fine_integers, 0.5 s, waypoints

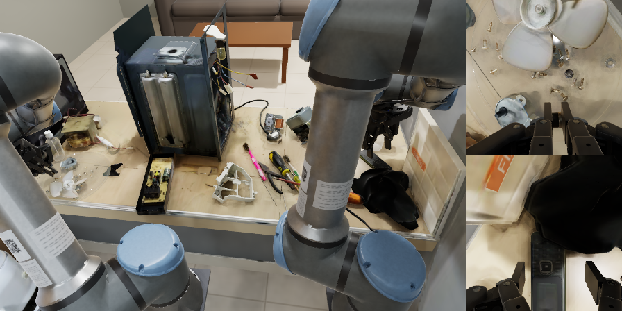R 468 -331 68, -16 -22 -96, -50 86 -11, 61. L 373 712 35, 28 -25 -93, -69 62 -37, 11. Camera -334 -11 746, 74 12 -66, 10 -99 -7
46806,-33089,6761,7480,-28245,2496,6115,37250,71249,3512,-11909,26914,-5216,1112

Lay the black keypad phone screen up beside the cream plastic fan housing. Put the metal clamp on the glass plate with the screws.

47348,-33879,2146,6259,-28517,1962,6069,37002,70927,6197,-11939,26896,-5202,2180
